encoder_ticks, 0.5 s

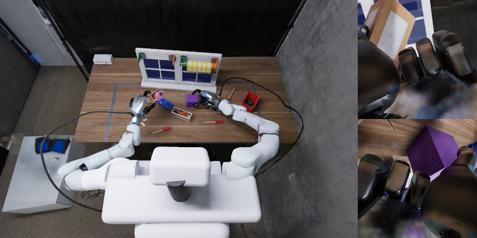R joints 1 -50 -97 -73 20 16 -10, 618 -81 50, -1 71 -70, -100 -1 0, 82, tips -33 -116 246, -32 -214 246, -5 -142 145, 20 -138 143, 37 -147 131. L joints 65 71 33 -140 19 46 36, 514 188 225, 67 -36 -65, 74 43 52, 51, tips -46 137 233, -48 201 231, -20 155 132, 0 156 130, 15 166 116. Camera -180 -10 1308, 46 2 -89, 2 -100 -2
2065,1479,944,1214,2277,2233,1938,82,-33,-116,246,-32,-214,246,-5,-142,145,20,-138,143,37,-147,131,2793,2855,2428,456,2262,2575,2462,51,-46,137,233,-48,201,231,-20,155,132,0,156,130,15,166,116

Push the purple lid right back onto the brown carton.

2070,1475,943,1199,2275,2215,1938,36,-29,-128,246,-28,-202,247,-5,-142,145,21,-138,143,37,-147,131,2793,2855,2428,456,2262,2575,2462,30,-47,137,233,-49,202,231,-20,155,132,0,156,130,15,166,116
